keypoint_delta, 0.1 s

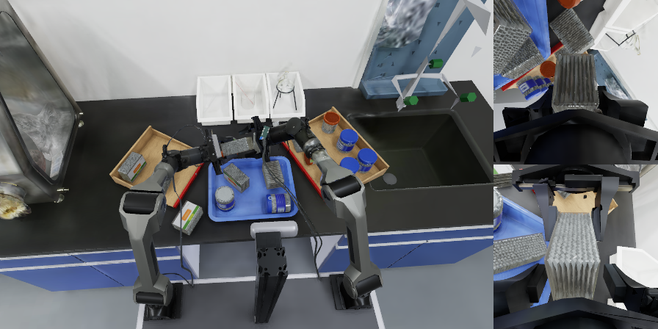R -12 859 659, -75 62 21, -25 -57 79, 71. L -65 858 640, 84 30 46, -23 -57 79, 45. Camera 1032, -1 83 55, 100 1 0

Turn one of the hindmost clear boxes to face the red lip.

R533484496510509502500500504 L500500500504510486496490513
